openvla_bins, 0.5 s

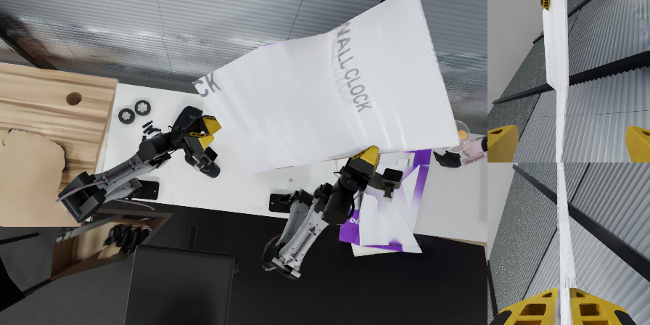R 295 -30 816, 18 -59 -79, 50 -63 59, 5. L -80 -86 1002, 88 -15 -45, 30 -54 78, 74. Camera 1390, 8 -9 -99

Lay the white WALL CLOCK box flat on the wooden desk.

128 128 128 128 128 128 0 145 124 122 128 128 128 191
